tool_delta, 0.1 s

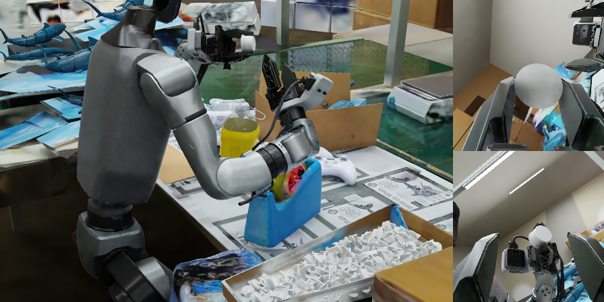R 94 339 1208, -25 -69 68, 57 47 68, 59. L 44 320 1292, 73 -27 -62, -5 89 -46, 34. Camera 642, 0 40 92, 100 0 0

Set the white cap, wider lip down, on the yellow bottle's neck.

R494497514508499503500 L510496509504506504466
